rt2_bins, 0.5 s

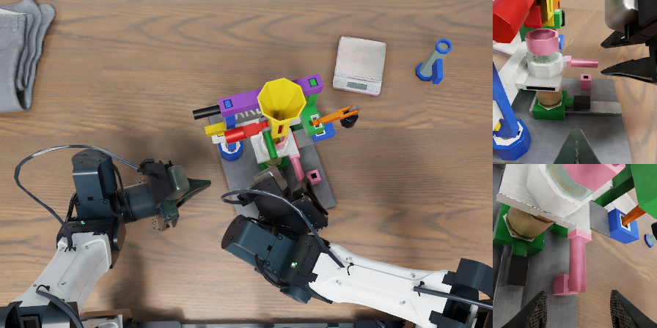R 258 -52 113, 85 -18 -50, 22 -74 63, 40. L 254 109 143, 33 -91 -25, -94 -34 0, 0. Camera 22 38 925, 33 0 -95, 0 -100 0

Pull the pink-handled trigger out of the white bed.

0 135 133 124 112 132 121 140 126 129 128 125 127 125 255
